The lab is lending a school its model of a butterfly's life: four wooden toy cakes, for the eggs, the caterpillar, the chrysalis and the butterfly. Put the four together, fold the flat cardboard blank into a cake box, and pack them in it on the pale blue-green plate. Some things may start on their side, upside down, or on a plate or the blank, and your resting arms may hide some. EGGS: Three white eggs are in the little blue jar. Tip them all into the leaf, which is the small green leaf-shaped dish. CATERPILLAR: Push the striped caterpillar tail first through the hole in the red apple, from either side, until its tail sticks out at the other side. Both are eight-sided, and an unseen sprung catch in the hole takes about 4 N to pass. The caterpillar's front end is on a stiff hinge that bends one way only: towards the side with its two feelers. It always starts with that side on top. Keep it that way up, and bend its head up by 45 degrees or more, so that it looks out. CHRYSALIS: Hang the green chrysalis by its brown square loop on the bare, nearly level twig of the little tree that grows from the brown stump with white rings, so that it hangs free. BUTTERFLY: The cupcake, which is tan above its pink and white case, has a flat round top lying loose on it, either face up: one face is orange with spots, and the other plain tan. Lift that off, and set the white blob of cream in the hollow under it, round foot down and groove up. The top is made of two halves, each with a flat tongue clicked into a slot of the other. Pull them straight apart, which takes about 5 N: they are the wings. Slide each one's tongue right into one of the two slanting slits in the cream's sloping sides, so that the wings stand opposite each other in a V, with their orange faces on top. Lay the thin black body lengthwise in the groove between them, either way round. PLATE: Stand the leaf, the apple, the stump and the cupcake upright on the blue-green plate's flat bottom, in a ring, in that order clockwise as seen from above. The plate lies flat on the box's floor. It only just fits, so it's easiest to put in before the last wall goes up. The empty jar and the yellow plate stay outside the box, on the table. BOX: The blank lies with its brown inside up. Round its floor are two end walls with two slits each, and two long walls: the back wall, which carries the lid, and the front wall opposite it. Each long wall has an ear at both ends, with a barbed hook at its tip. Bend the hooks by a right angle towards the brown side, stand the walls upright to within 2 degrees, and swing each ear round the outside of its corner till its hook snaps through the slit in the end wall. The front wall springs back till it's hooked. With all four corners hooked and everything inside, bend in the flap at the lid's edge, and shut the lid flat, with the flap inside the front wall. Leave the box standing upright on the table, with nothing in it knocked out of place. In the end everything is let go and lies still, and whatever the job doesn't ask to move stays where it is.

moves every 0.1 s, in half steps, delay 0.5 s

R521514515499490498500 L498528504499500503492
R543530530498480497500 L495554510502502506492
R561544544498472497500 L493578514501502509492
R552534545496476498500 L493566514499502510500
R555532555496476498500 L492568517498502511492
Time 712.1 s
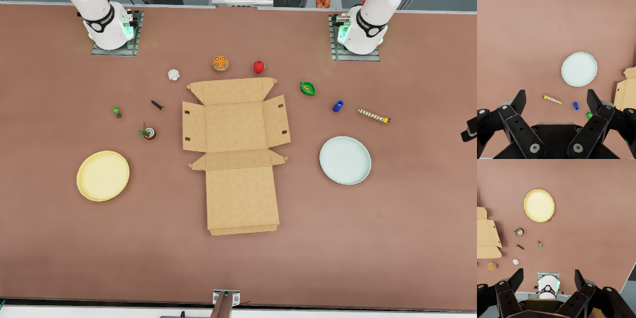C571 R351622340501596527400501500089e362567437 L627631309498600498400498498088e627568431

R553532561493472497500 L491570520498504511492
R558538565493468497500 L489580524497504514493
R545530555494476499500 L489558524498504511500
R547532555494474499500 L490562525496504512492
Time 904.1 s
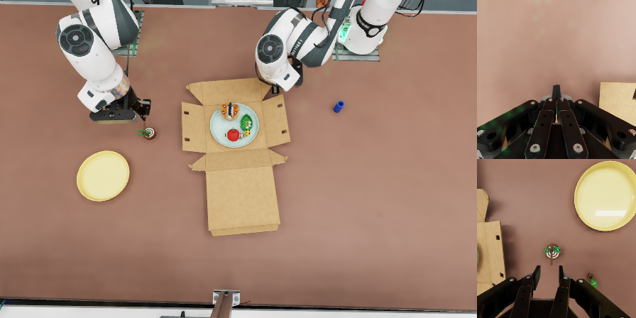C571 R414702359500600500400500497036e373565445 L535722409519592536505535407001e586576442

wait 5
L515494497
L530484495
R501518502 L529456482
R500536500500498500500 L524430468
R500548500 L518418462
R503558493500496500500 L520426442491504497499
R505566490 L521442422484502494499
R505572485498494501500 L520458409478500492499
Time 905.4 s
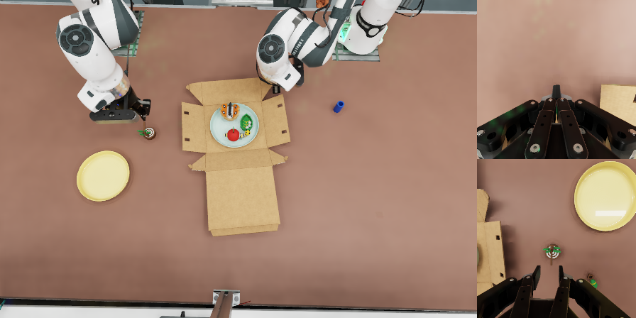C571 R414703359500600500400500497036e373565445 L537722408518592536505535407001e588575442

R505568482 L519476400476500492499
R506562484 L519488393471500492499
R507554486 L517494389469500492499
R507540486 L513498416477500494499
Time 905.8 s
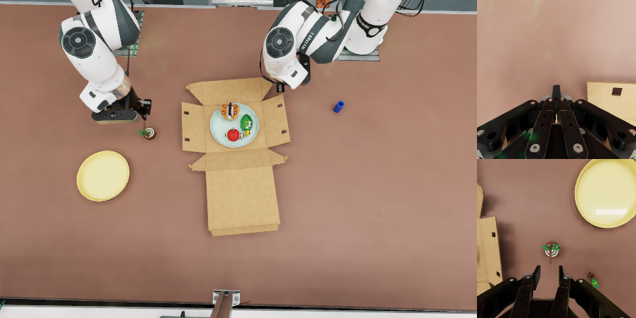C571 R414707361500600501400500496036e373566442 L538712401516593532504531405001e594572443

R509530485 L511498414477500494499
R509522485 L512500404474498493499
R509518485 L515500390470498491499
R509518485 L512502411477500491499
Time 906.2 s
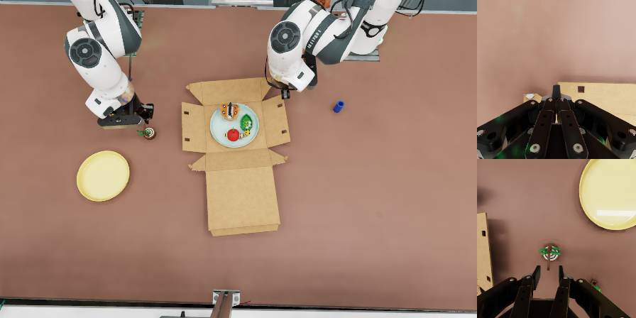C571 R413714361500600502400500493036e373568437 L541709387518597518506518402001e596571442

R509518485 L512504407476500492499
R511516488 L511508398473500491499
R511514491 L513510383469498489499
R507508493 L510510405476498489499
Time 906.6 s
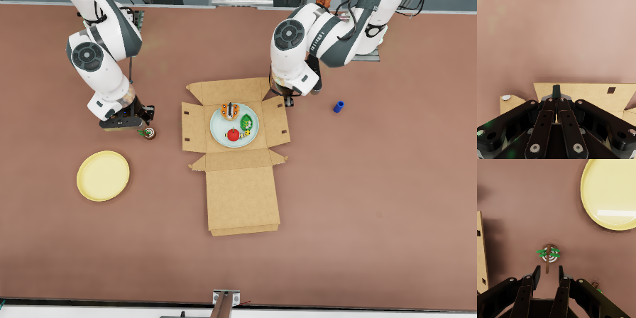C571 R413715361500600502400500493036e373569435 L543708377517598509507508401001e596571442

R504502495 L510510401476498489499
L510510394472500490499
R498496501 L513508380467500490499
R498496501 L511508403475500490499
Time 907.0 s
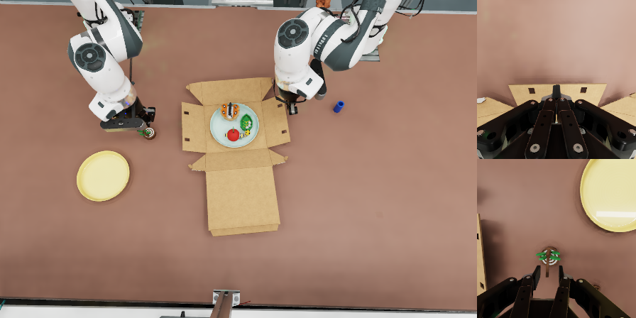C571 R414717359499600500400499494036e373569434 L545708366518598497508496400001e596571441

R498496504500500500464 L511512403476500489499
R498496504500500500464 L511514395474500488499
R498496504500500500465 L511516388471500488499
R498496504500500500479 L513538391474500488499e419556481
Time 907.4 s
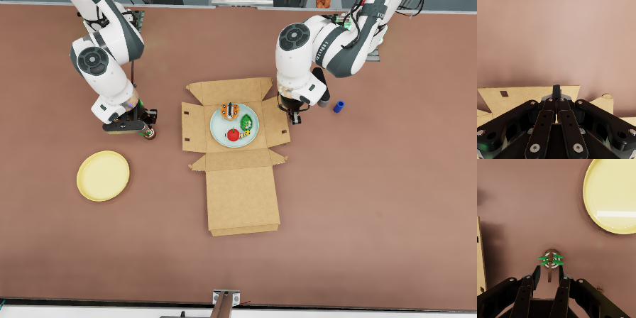C571 R415718358500600500400500494036e374570432 L546708355519597486509484402001e594573439

R498496504500500500494 L514558400479500490499e409568477
R498496504500500500495 L513576416485500488499
R498496504500500500495 L510588430491500489499
R498466504500500500495 L491570442494502490499
